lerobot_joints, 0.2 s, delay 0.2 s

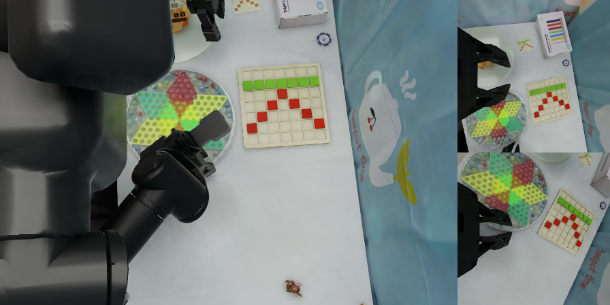R joints 16 -15 46 -114 -37 63 -47, 138 8 48, 28 12 -95, 48 -87 3, 19. L joints 12 88 -41 -132 95 23 41, 190 310 141, 20 -4 -98, -19 -98 0, 49. Camera 178 -210 1092, 1 22 -98, 100 -7 0
{"right_j1.pos": 16.5, "right_j2.pos": -14.7, "right_j3.pos": 46.4, "right_j4.pos": -114.4, "right_j5.pos": -36.7, "right_j6.pos": 63.2, "right_j7.pos": -46.7, "right_grip.pos": 20, "left_j1.pos": 11.7, "left_j2.pos": 87.8, "left_j3.pos": -41.0, "left_j4.pos": -131.8, "left_j5.pos": 95.2, "left_j6.pos": 23.4, "left_j7.pos": 40.8, "left_grip.pos": 52}

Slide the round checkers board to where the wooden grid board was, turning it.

{"right_j1.pos": 16.5, "right_j2.pos": -14.9, "right_j3.pos": 46.1, "right_j4.pos": -114.4, "right_j5.pos": -36.9, "right_j6.pos": 63.3, "right_j7.pos": -46.4, "right_grip.pos": 18, "left_j1.pos": 11.7, "left_j2.pos": 87.8, "left_j3.pos": -41.0, "left_j4.pos": -131.8, "left_j5.pos": 95.2, "left_j6.pos": 23.4, "left_j7.pos": 40.8, "left_grip.pos": 53}
